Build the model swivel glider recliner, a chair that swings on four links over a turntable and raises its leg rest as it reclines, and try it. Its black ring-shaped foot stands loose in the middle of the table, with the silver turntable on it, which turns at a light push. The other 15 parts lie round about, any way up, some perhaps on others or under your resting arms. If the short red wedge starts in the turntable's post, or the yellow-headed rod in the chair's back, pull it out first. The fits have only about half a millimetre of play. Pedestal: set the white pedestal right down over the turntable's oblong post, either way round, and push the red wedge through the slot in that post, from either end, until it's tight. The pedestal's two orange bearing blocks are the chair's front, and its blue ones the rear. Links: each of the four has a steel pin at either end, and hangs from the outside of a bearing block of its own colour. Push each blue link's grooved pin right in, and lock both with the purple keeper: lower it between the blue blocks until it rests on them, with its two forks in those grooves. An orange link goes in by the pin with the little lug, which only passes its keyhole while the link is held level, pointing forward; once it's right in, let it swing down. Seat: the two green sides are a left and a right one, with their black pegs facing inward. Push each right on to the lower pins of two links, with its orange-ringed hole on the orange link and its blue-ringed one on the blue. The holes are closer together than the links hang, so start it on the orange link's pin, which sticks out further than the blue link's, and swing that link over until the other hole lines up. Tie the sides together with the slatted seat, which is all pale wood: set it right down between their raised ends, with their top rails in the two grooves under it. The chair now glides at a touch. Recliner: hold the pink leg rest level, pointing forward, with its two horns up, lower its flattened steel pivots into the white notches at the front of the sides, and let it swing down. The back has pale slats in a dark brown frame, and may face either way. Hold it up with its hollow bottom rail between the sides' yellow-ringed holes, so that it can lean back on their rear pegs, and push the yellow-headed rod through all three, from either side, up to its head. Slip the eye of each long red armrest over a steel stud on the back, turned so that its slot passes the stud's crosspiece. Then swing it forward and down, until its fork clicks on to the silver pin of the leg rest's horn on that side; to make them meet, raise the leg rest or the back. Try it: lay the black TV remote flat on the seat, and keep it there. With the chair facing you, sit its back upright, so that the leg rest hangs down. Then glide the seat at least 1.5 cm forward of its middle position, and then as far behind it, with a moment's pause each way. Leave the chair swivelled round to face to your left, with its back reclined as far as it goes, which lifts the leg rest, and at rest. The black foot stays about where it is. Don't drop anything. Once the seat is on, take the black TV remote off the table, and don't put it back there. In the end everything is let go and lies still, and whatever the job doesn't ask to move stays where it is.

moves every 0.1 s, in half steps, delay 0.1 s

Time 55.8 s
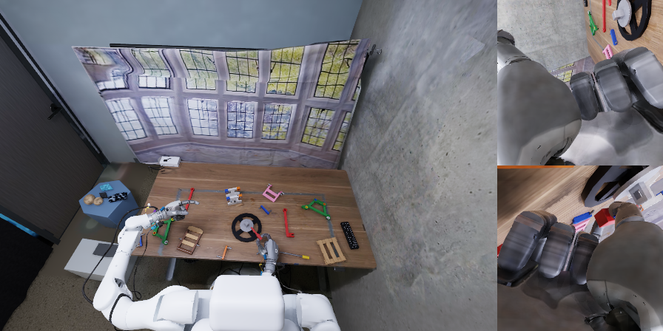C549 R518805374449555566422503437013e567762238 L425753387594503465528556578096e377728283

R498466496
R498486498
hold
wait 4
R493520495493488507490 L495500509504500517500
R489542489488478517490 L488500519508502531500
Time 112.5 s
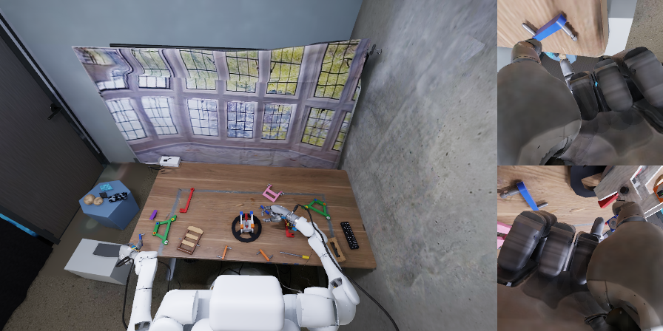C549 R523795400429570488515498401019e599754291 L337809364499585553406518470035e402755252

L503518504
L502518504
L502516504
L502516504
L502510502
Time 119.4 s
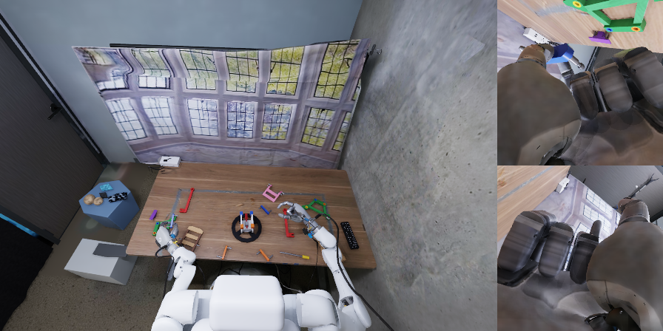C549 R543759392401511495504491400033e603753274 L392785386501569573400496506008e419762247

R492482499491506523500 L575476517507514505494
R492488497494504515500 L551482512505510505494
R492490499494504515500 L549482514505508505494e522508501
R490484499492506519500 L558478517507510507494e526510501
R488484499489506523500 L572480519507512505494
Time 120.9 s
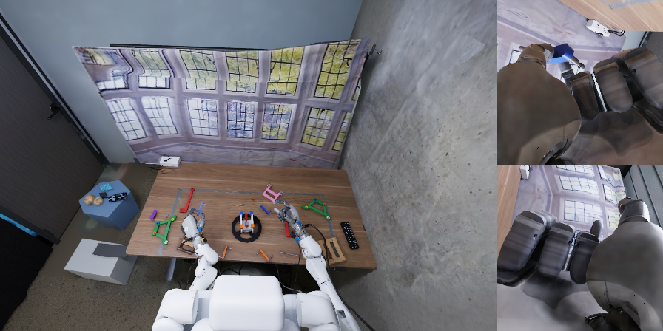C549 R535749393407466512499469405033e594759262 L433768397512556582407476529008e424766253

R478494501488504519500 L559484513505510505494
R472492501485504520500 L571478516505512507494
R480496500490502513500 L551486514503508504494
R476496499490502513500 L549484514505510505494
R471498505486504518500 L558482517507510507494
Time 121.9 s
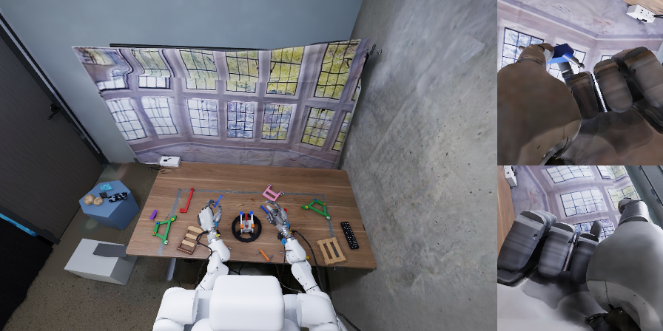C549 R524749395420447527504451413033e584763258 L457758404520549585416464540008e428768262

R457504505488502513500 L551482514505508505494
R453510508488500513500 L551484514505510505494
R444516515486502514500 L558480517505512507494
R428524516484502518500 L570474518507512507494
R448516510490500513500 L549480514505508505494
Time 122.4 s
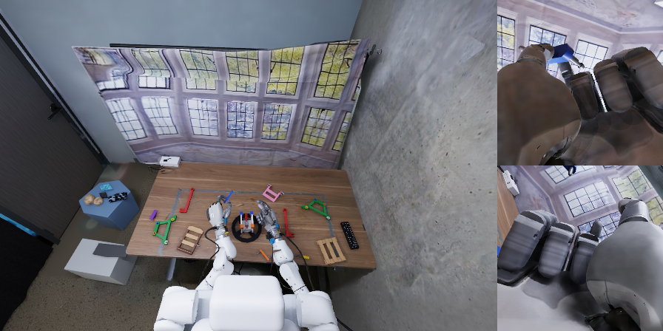C549 R511753398429440537509440421033e574767260 L473751408525545586423456546008e429769269

R448516512490500513500 L523494507
R441520519486502512500 L506500503
R425522517484500516500 L504504500
R448512510491498511500 L504504500
R454506513493500507500 L504504500
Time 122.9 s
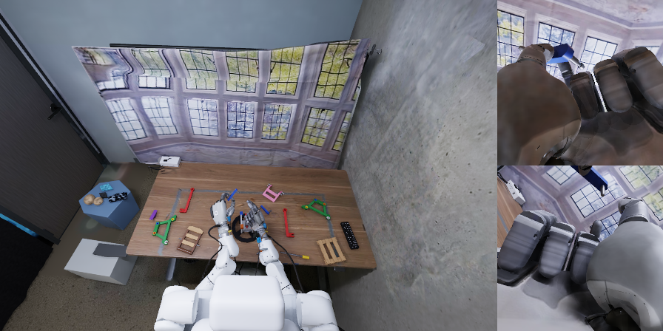C549 R498757401436437543515434426033e563770263 L475750409526544586424455546008e429770272

R455502519493502507500 L504504498
R449498518493500509500 L502504498
R462496516495500507500
R470498513496500503500
R481498508
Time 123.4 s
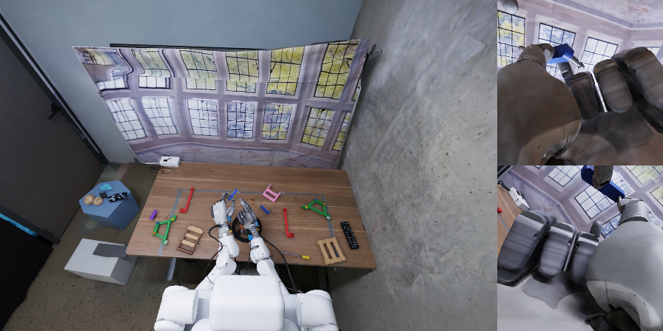C549 R489758405440436548519431431033e555771266 L476750409527544586424455547008e429770272

R485494506
R487490509
R487488509
R487488509
R487490509
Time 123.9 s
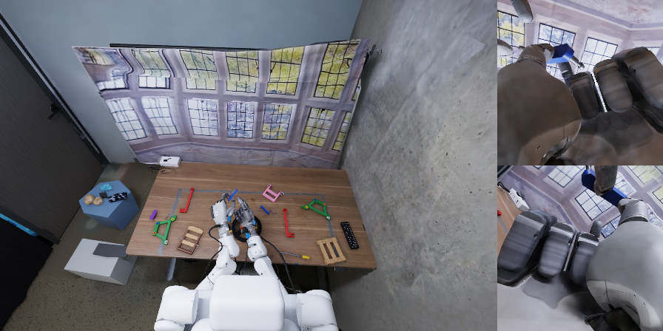C549 R486756407440436548519430431033e553771269 L476751409526544586424455547008e430770272

R487488509
R491492505
R496496502
hold
hold
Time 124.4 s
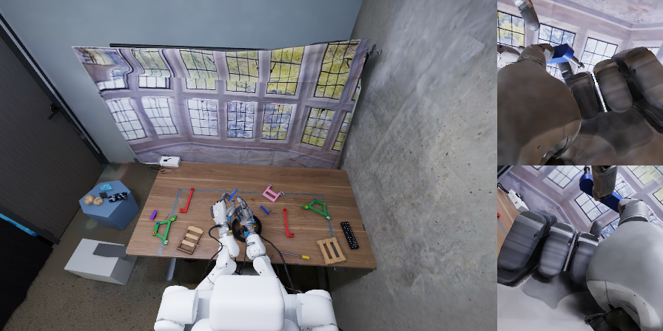C549 R485754408440436548519430431033e551771270 L476751409526544586424455547008e430770272

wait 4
R489492507496502502500
R482486512492504501500
R483482510494504501500
R489482509
R489488509
R489488509
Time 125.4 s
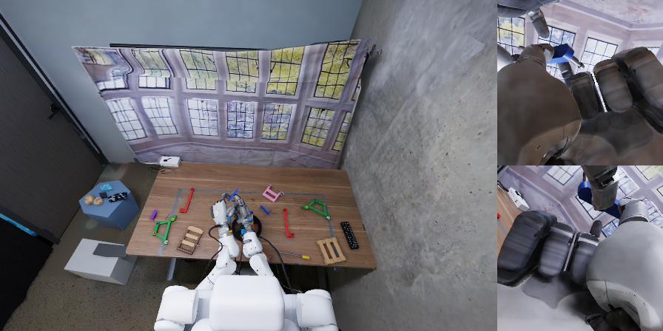C549 R482752410442438552518428433033e548770272 L476751409526544586424455547008e430770272

R491490507
R493492505
R493492505
R493492507
R495494505
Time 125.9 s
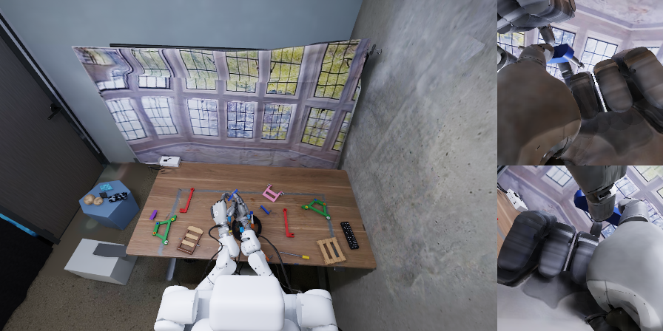C549 R480750412442438552518428433033e546770274 L476751409526544586424455547008e430770272

hold
R500500500498500500465
R500500500498500500465
R500500500500500500487
R500500500500500500487
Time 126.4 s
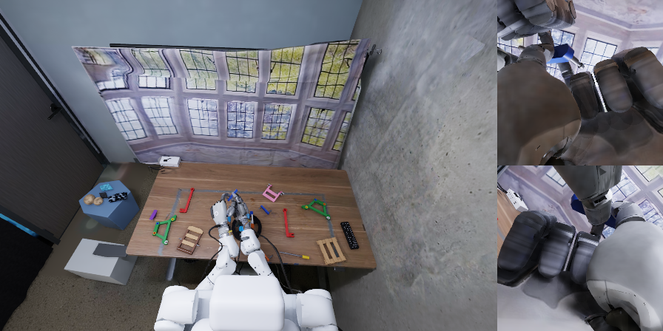C549 R479750412442438553517427434016e546770274 L476751409526545586424455547008e430770272

R500500500500500500487
L502498500500500500520
L502498500500500500520
L502498500500500500513
hold
hold
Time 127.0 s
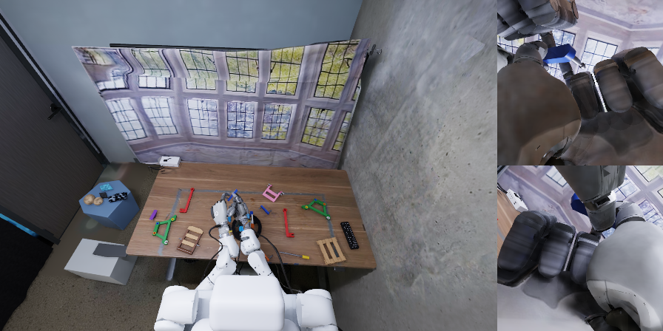C549 R479750412442438553517427434016e548770276 L476751409526545586424455547022e429770271

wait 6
R522490519497490496490 L494490483
R542480537495480491490 L488482464
R566468552497480488490 L488476452
R550470538501490492490 L492494469
R548474538501488490490 L496500469499506508507
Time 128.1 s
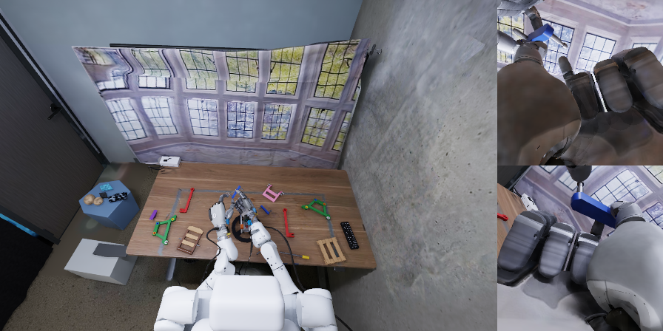C549 R487746419432443547521424439016e558770283 L474746403526544586423455546022e426768268

R548480540495478489490 L497498461500508514507
R567474550498480486490 L495496457500508514500
R574478551496480483490 L506510468499514522500
R573494547492474481490 L513524479500520530500
R554494537496484485490 L507518491501514522500
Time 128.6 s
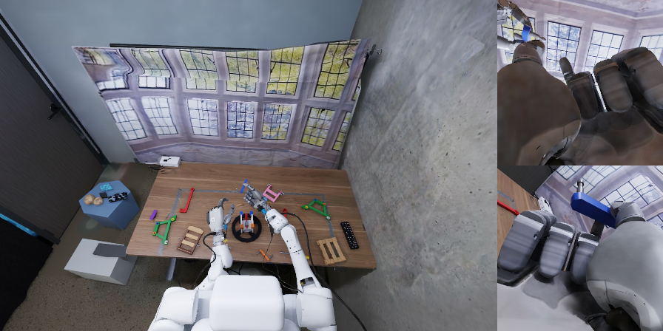C549 R497745427417455533526417451016e573764298 L476747395528548583436444554028e415765264

R555504531494486485490 L507518493501514524500
R546524518488476482490 L515520492502518530500
R570538524485476476490 L515524492504520535500
R572534525483478476490 L515524494504522535500
R546518518488488484490 L508520497501514522500
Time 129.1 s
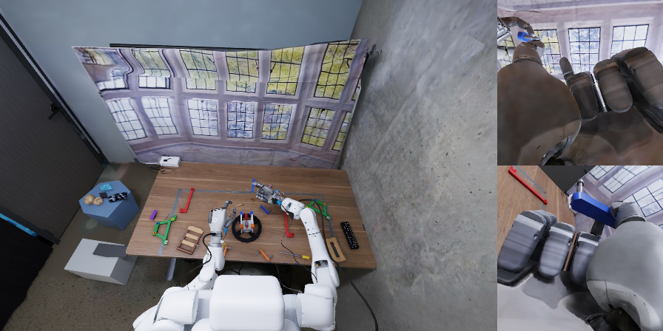C549 R508751431407470522521409463016e585753311 L479751393529552580457432560028e403759266

R539524511488492486490 L504516498501510522500
R536544500484488484490 L510518497501514524500
R544548505484490484490 L511518495501514522500
R536546500484494486490 L508516497501514522500
R529554489483496488490 L508518497501514522500
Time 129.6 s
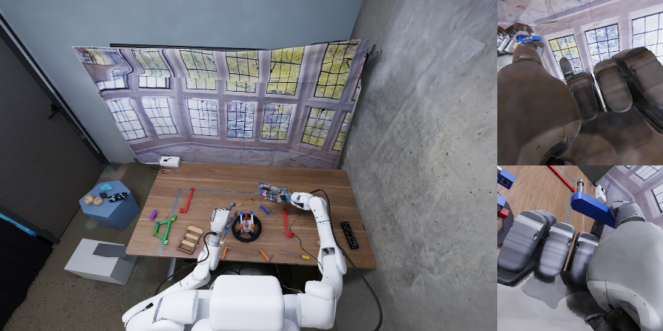C549 R519762432402486516510403478016e592742320 L483755392528557577479425563028e394752270

R532566486481498488490e523472509 L508516497503514525500
R523542491489498493490e524476505 L502512500502508516500
R516546486491500493490 L504512500502508516500
R507554477491502495490 L508516497502512520500
R508570467489502495490 L509518495501514522500
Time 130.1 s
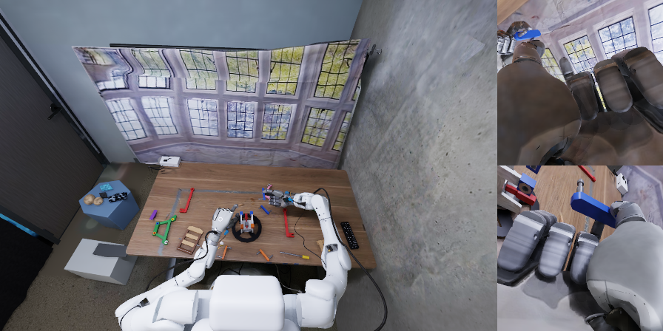C549 R523774428401495516504401489016e595739321 L485758391527560575497422563028e388747274

R505550474492502497490 L504514498500508516500
R503548474492502499490e516502482 L504512500502508516500
R500554470492502499490e517504480 L508514497502512518500
R501576462491502495490 L508518497501514522500
R497554471492502497490 L504514498502510516500
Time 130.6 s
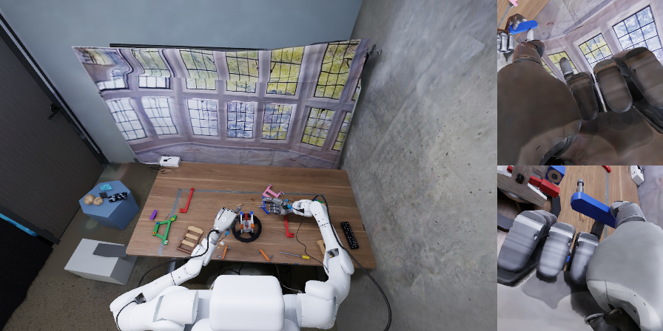C549 R524788421402498518501400496016e596742317 L488761390524564573515423562028e384741278

R479536477 L506516499502512520500
R458528481496502500490 L513524495502518530500
R464518484 L515524496504522535500
R485508492 L514522498504522535500
L514522498504520535500
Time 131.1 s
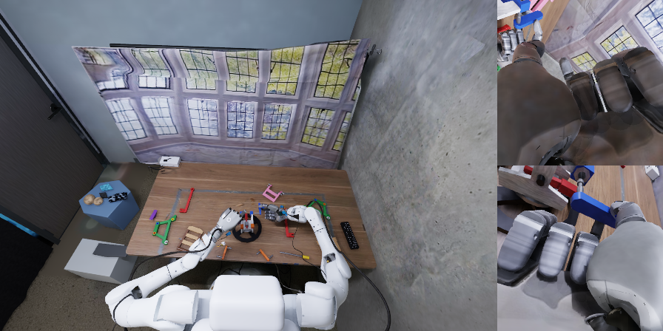C549 R518795417402500519500400500016e594745314 L492766388520568571542429556028e381735284

L514522498504520535500
L514520498504520535500
L514520500504522535500
L514518500504522535500
L514518502504520533500
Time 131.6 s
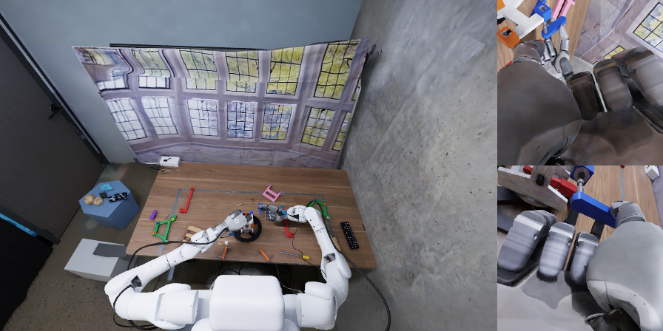C549 R518795417402499519500400499016e594745314 L496773385512571569571445544028e381732292

L518514500504520533500
Re508492503 L520516500504522533500
Re508492503 L522512501504522533500
L522514503504520533500
R496498500 L524512501504522531500
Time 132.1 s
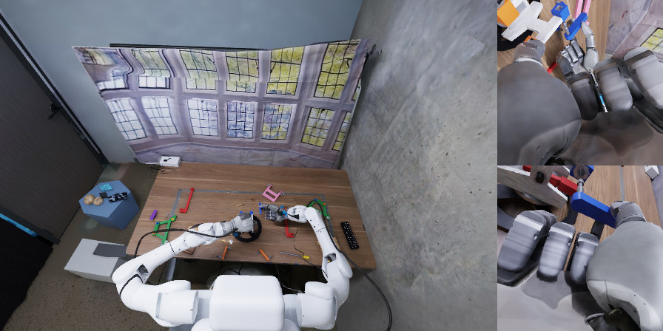C549 R519795418402500519500400499016e595745314 L500778384504573569589466530028e384732303

R496498500 L524512501504522531500
L524514503504522531500
L526516503504522531500
L519516512503516523500
L514514520503508510500
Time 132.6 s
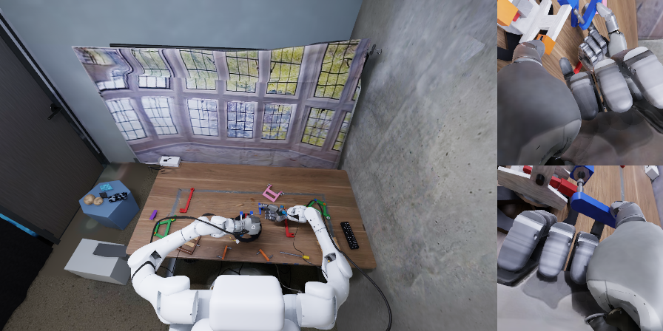C549 R518795417402499519501400499016e595745314 L506784383497571570599493511028e393734317

L506516521501504506500
L503516512499504506500
L503514510
L501512510500502504500
L499514508
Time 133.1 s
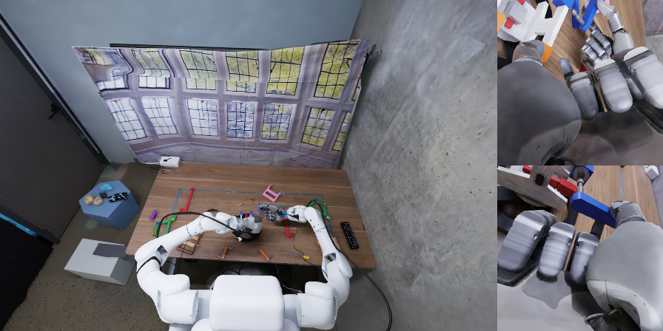C549 R518795417402499519500400499016e595745314 L506788386496570571600498508028e397734322

L501512510500502504500
L501510508
L502506504
hold
hold
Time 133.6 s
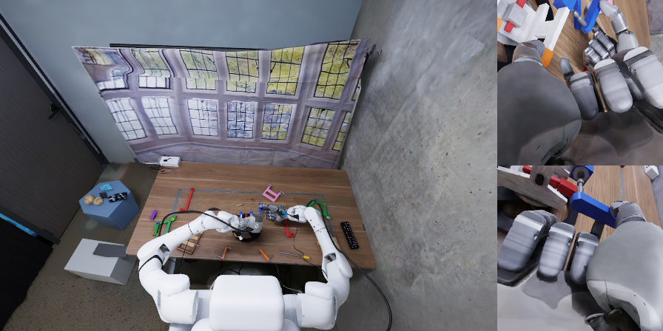C549 R518795417402499519500400499016e595745315 L507790388495570571600499507028e399734323

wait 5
R496500500 L497508508
R494500499500498502490 L496514516
R492500499 L494516517500500502500
R494502499498496502490 L496512514
R494502499 L499506508
R496502500 L501506508
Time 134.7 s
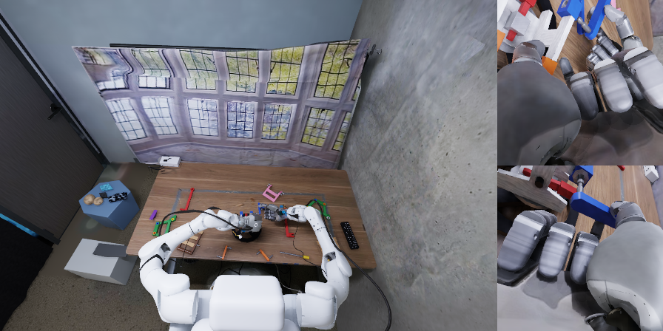C549 R517794418402498517502400500016e595744315 L506793391495571571600500507028e399734324

R496502500 L501508510
R496502498 L499510512
R496502498 L499508510
L499504506
hold
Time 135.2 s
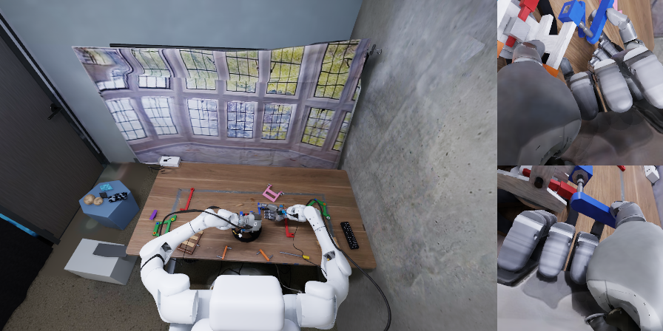C549 R517794418401498517502400500016e594744316 L506795393495571571600500507028e400735325

L502500500500500500470
L502500500500500500470
L500500500500500500494
hold
hold
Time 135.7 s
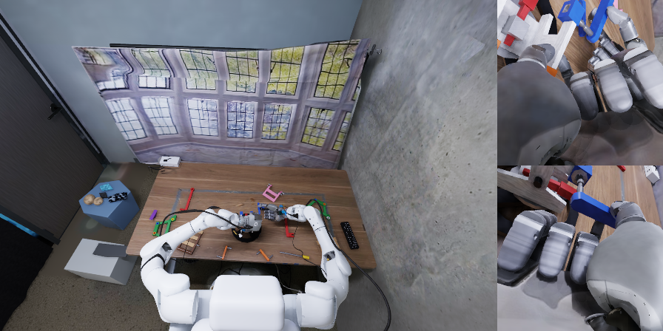C549 R517795417401498517502400500015e594744316 L506795392495571571600500507005e400735325

hold
hold
L500502502
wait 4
R500502498500504498490
R498502496500506498490
R494498497
R496498500
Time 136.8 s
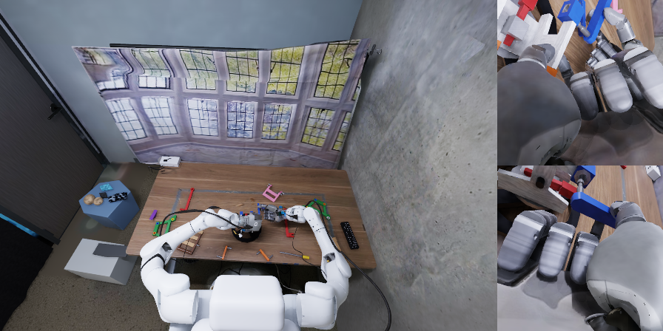C549 R516795417402499519501400500015e594745314 L506795392496571571600500506005e400735325

R496498502
R496498502
R494498503
R492498503
R492496501
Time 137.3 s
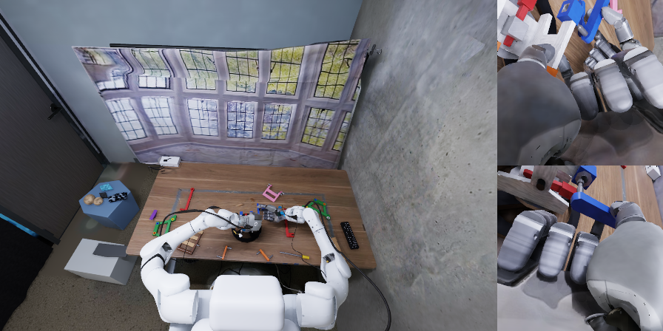C549 R515796417402499519501400500015e594746314 L506795393495571571600500507005e400735325

R494496501
R494496499
R494496499
R494496499
R494496499
R496496500
R496496500
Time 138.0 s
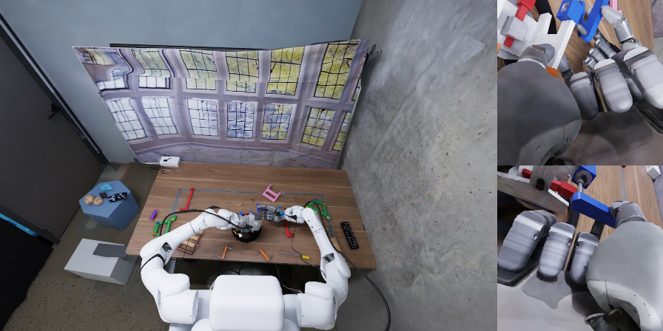C549 R515795417402500520500400500015e594746314 L506795393495571571600500507005e400735325

R496496500
R498496500
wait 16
R506502501
R512502501
R518502502
R518504502
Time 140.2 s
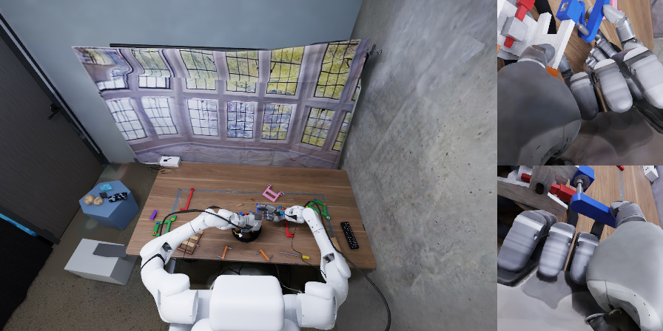C549 R515794417402498519502400500015e594746314 L506795393495571571600500507005e400735325

R516506504
R514506504
R512506503
R512506503
R510504503
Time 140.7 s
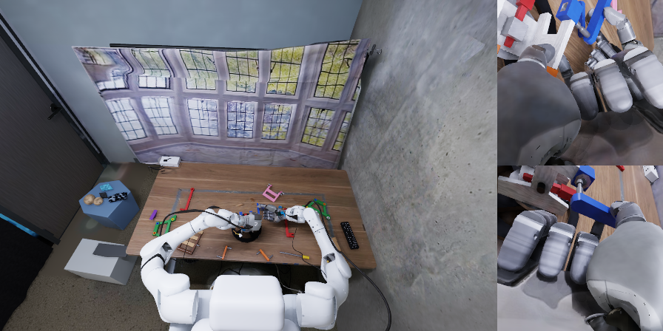C549 R516794417402498519502400500015e594745314 L506795393495571571600500507005e400735325

R508502503
R504502502
hold
hold
hold
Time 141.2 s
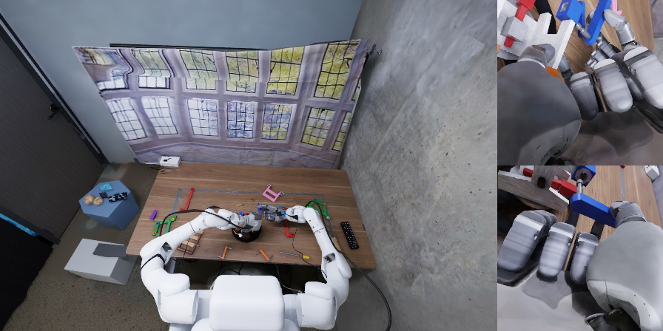C549 R517795417402499519501400500015e594745315 L506795393495571571600500507005e400735325

hold
R496498503500498500490
R491498505500496502490
R487498505
R488500503500496500490
R490500499
R490498499
